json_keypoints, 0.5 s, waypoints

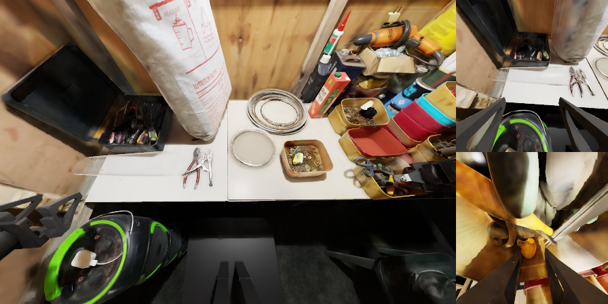R 390 -703 44, 14 -25 -96, 99 4 14, 39. L 283 424 249, 83 5 -55, 6 -100 0, 88. Base. Camera 218 28 576, 50 -1 -87, -1 -100 0
{"right": {"points": [372.3, -672.4, 159.1, 360.6, -703.8, 40.2, 418.7, -701.7, 48.4]}, "left": {"points": [183.6, 417.2, 315.3, 287.0, 369.7, 249.1, 280.0, 477.5, 249.0]}, "base": [0.0, 0.0, 0.000]}

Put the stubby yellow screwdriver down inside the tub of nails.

{"right": {"points": [370.2, -674.0, 156.9, 368.1, -705.0, 39.3, 406.9, -703.5, 44.8]}, "left": {"points": [183.9, 417.5, 315.3, 287.1, 369.7, 249.1, 280.1, 477.8, 248.7]}}
